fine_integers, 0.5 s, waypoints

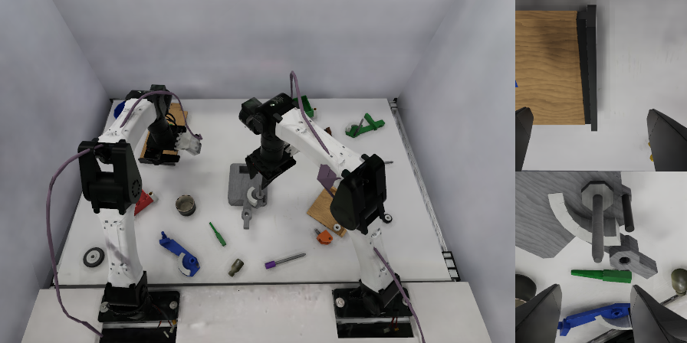R 303 -12 144, -2 0 -100, -80 -60 1, 44. L 450 306 71, 5 -1 -100, -99 11 -5, 74. Camera -109 9 852, 53 -2 -85, -2 -100 1
30276,-1237,14391,28090,-13975,-294,4428,45028,30564,7067,-20767,23114,-597,7362

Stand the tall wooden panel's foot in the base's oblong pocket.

30293,-1229,14409,28091,-13979,-298,4438,48064,30143,8435,-20825,23090,-637,7360
